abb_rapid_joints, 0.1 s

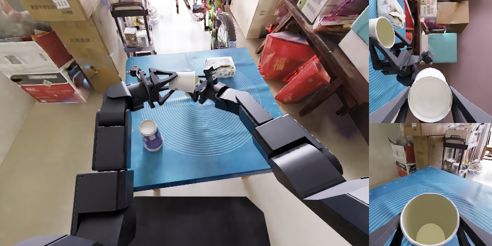R joints -33 6 27 -45 -9 33 -10, 696 -1 95, 64 75 -16, 76 -65 1, 66. L joints 13 2 4 93 82 15 -66, 582 62 216, 48 -87 -7, 0 -8 100, 54. Torso joints 198. Base. Camera 219 25 588, 50 0 -86, 0 -100 0
T_ROB_R: MoveAbsJ [-33.4,5.6,27.2,-44.6,-8.6,33.0,-10.0], vmax, fine, tool0;
T_ROB_R: g_MoveTo 66.2;
T_ROB_L: MoveAbsJ [12.8,1.7,3.6,92.6,82.5,15.1,-66.1], vmax, fine, tool0;
T_ROB_L: g_MoveTo 54.4;
Set_torso [197.9];
Set_base [0.0,0.0,0.0];

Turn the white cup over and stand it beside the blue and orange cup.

T_ROB_R: MoveAbsJ [-33.4,5.1,27.2,-43.0,-8.5,32.9,-11.6], vmax, fine, tool0;
T_ROB_R: g_MoveTo 63.7;
T_ROB_L: MoveAbsJ [13.0,1.5,3.5,91.9,85.8,14.6,-64.5], vmax, fine, tool0;
T_ROB_L: g_MoveTo 52.6;
Set_base [-0.1,0.0,0.0];
